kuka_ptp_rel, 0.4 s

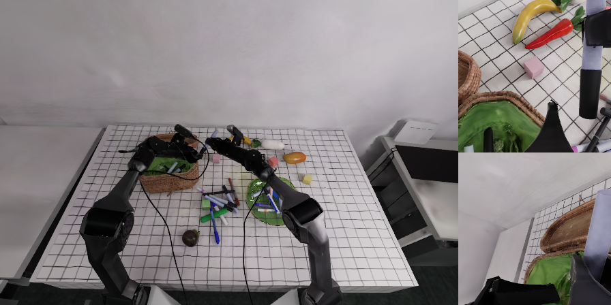R joints 27 125 -104 90 21 -36, 525 75 231, 61 74 -27, 24 -50 -83, 15. L joints -5 106 -93 -39 49 50, 477 131 215, 48 -54 -69, -66 -74 11, 53. Camera -65 10 894, 63 -2 -78, 1 -100 3

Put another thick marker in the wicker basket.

R: GRIP(0.0)
L: PTP_REL {A1 -0.82, A2 1.27, A3 -0.20, A4 -0.19, A5 -1.33, A6 0.07}
L: GRIP(53.2)
